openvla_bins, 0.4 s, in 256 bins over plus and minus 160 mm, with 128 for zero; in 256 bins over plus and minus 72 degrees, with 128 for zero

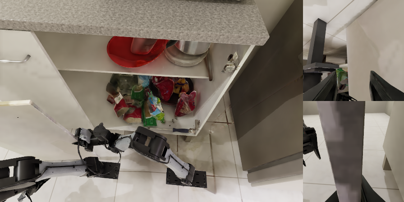R -391 209 873, -99 12 9, -5 -85 53, 13. L -531 373 860, 50 -6 87, -69 -63 35, 44. Camera 1022, 2 -51 -86

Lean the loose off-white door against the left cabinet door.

129 127 136 124 128 127 0 128 128 128 128 128 128 116
